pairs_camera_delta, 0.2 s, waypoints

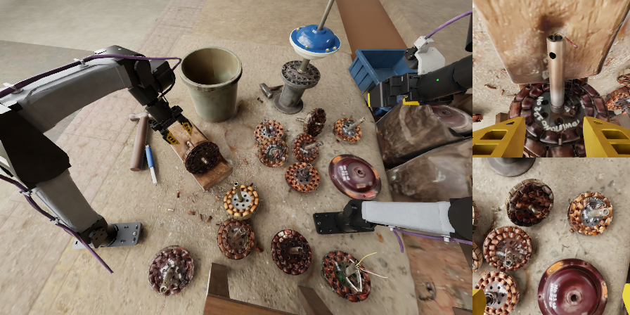R 415 -153 430, -4 0 100, 100 -5 4, 93. L -179 -69 534, 41 64 65, 75 -64 15, 38. Camera 617, 3 -45 -89

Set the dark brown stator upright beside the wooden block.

L: position x=+5 y=+7 z=-3 rotation rx=-3.0 ry=+0.6 rz=-0.4 grip=-1
